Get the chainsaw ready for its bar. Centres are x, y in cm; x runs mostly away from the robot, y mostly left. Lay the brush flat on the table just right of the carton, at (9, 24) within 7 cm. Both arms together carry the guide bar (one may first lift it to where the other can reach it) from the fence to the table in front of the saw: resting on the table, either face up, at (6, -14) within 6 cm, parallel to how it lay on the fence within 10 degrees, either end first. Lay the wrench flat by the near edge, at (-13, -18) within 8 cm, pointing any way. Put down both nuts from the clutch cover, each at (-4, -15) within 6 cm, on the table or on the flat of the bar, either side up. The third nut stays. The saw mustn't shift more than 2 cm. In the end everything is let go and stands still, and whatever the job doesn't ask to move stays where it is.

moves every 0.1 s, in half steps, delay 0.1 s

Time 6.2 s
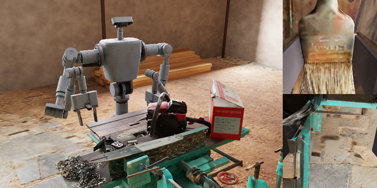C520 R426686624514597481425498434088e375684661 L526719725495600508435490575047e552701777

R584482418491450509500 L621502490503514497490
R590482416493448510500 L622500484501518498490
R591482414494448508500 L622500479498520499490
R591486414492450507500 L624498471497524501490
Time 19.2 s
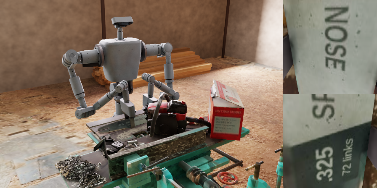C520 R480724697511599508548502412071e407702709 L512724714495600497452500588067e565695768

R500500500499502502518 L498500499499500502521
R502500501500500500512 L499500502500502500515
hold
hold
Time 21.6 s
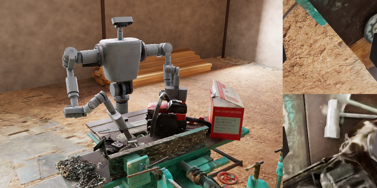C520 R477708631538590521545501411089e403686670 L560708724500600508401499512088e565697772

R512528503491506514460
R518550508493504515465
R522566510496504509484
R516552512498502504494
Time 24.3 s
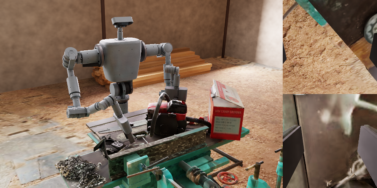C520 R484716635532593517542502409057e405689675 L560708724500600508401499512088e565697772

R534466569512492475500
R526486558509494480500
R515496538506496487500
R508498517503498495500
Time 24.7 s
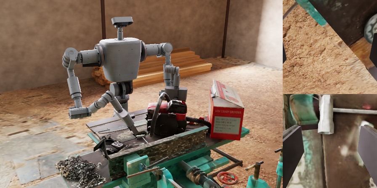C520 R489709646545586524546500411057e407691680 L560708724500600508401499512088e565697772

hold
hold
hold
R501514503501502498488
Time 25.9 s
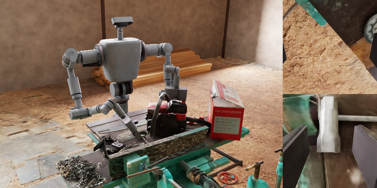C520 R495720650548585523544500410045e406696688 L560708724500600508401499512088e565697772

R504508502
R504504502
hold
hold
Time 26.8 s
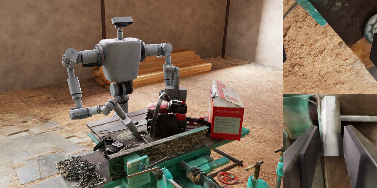C520 R496722651548585523544500410025e406696689 L560708724500600508401499512088e565697772

R500500500500500500476
R500500500500500500476
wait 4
R497480503
R493460506
R466450531498496499490
R439446555499492497490
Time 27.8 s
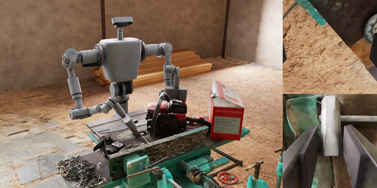C520 R493717653546585524545501411025e405696690 L560708724500600508401499512088e565697772

R422466572499490497490
R415492584501488498490
R422500601501482498490
R434502608498476499490
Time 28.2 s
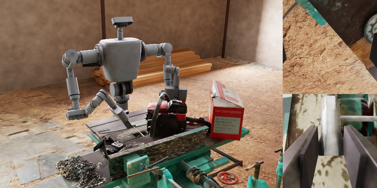C520 R478711669546584528553500415025e398701696 L560708724500600508401499512088e565697772

R454502618498468499490
R469502624498462499490
R483502627498458499490
R489504627497456501490e494508526
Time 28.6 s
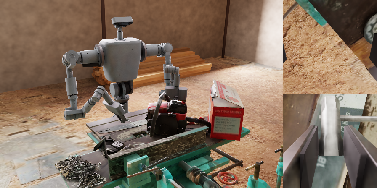C520 R468711694538584538572498430025e391705706 L560708724500600508401499512088e565697772

R495508625499456502490e502504523
R498510627499456502490
R504512625501456503490
R504516619501456503490
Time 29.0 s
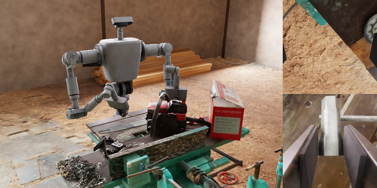C520 R467713721523585547591499458025e393706712 L560708724500600508401499512088e565697772

R503528579501472503490
R502538543502486501490
R499534517500494500490
R497524505
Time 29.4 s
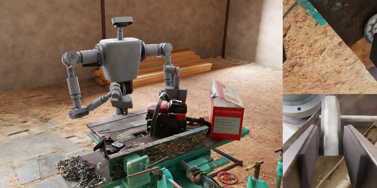C520 R468719736513585551597500475025e394706717 L560708724500600508401499512088e565697772

R500510500
hold
hold
hold
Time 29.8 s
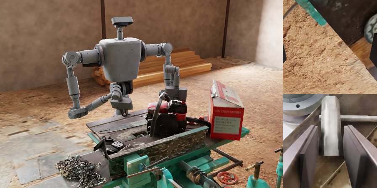C520 R468721736513585551597500476025e392707717 L560708724500600508401499512088e565697772

R500500500500500500534
R500500500500500500534
R500500500500500500524
hold
hold
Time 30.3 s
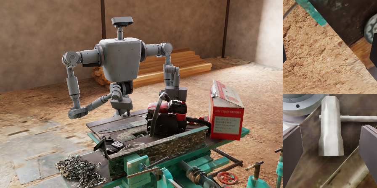C520 R468721736513585551597500476058e392707717 L560708724500600508401499512088e565697772

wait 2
R497486488499502502500
R495470473
R492456437499518502500
R490448403498530504500
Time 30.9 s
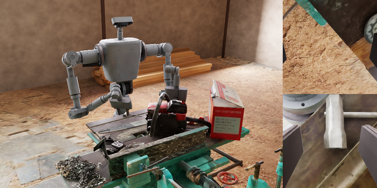C520 R466717733512585551596502473058e394706715 L560708724500600508401499512088e565697772

R489456380497542505500
R491466372495548506500
R488472364494552508500
R489476363494554508500
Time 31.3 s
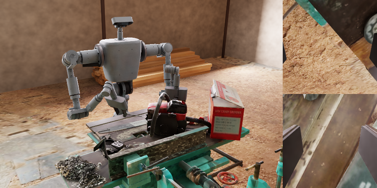C520 R464709708523587543583505445058e396704705 L560708724500600508401499512088e565697772

R487480362497554507500
R487482362497554507500e486482436
R485486361496554509500e486480436
R483488360496554509500
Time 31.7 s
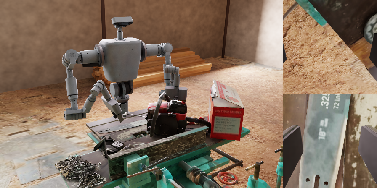C520 R462705675533591527549508413058e395700692 L560708724500600508401499512088e565697772

R484488363497554507500
R484490363495554506500
R483490362494554508500
R483490366497552507500
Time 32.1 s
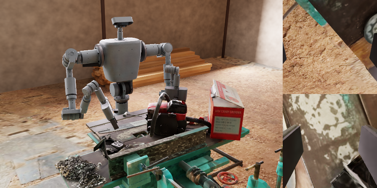C520 R459703649535593512515507401058e394696682 L560708724500600508401499512088e565697772

R483490362497554507500
R482490364497554507500
R482494373495550506500
R485500381495546506500
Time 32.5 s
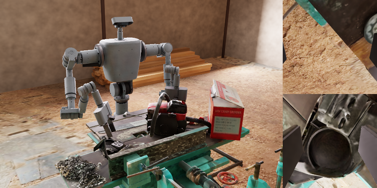C520 R456702620531595495475503403058e395690673 L560708724500600508401499512088e565697772

R491508421498530504500
R493512453499518502500e494490484
R496510480499508502500e491496491
R498502495
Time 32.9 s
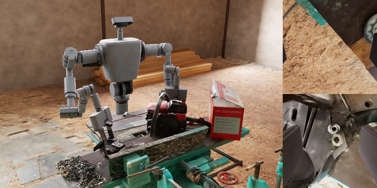C520 R454703604527596487455501411058e396687668 L560708724500600508401499512088e565697772

hold
hold
hold
R491508500505492509470
R485516500508484517470
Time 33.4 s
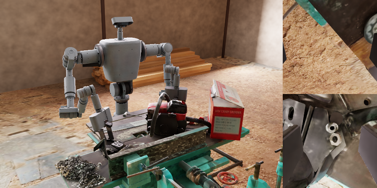C520 R453704604525596488456500410050e395686667 L560708724500600508401499512088e565697772

R482534496508478521486
R480552495509474524500
R488544497507486514500
R499530497
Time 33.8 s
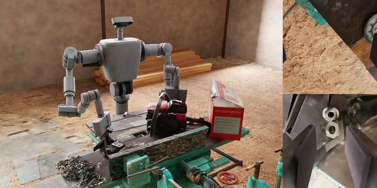C520 R450713604512599498471501404029e395683663 L560708724500600508401499512088e565697772

R503522499
R502514501
R502510501
R502510501
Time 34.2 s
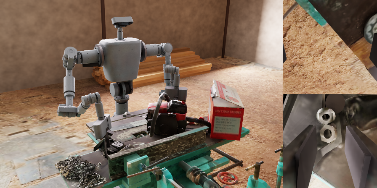C520 R450715603512599497471500404029e394683663 L560708724500600508401499512088e565697772

R500504500
hold
hold
hold
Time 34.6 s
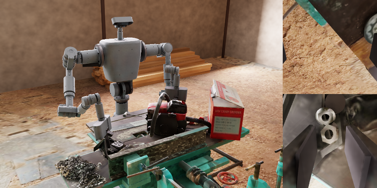C520 R450716603512599497471500404029e394684663 L560708724500600508401499512088e565697772

R499502502
R501506503
R501504503
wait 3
R500500500500500500472
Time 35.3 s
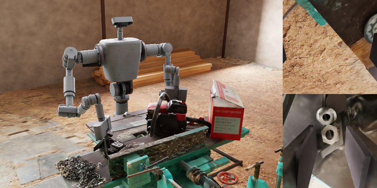C520 R450716603512599497471500404029e394684664 L560708724500600508401499512088e565697772

R500500500500500500472
R500500500500500500487
R500500500500500500488
R500500500500500500488
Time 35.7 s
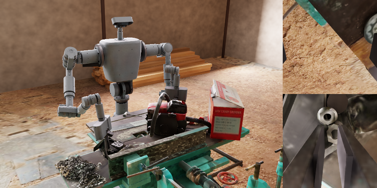C520 R450716603512599497471500404013e394684664 L560708724500600508401499512088e565697772

R500500500500500500489
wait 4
R500494500
R500488500
R501484498
R500482500
R501488498
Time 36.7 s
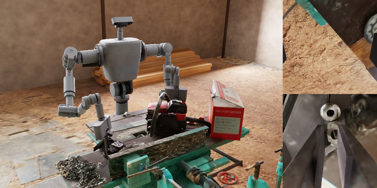C520 R450715604511599498471501404013e394684663 L560708724500600508401499512088e565697772

hold
hold
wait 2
R501480507
R503462512500498500490
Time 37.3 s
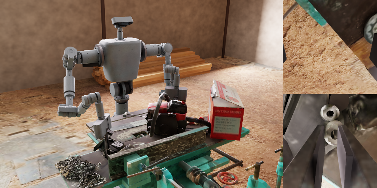C520 R450714604511599498471501404013e395683663 L560708724500600508401499512088e565697772

R516458551498486499490
R526462591500476500490
R535486615500472500490
R537506625500470500490
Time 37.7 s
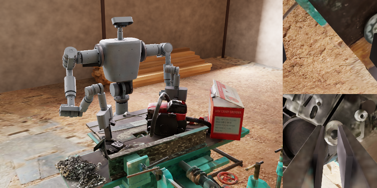C520 R454705617512599498482500402013e398684665 L560708724500600508401499512088e565697772

R537514634500468500490
R538514632500468500490
R535516633500468500490
R535516633500468500490
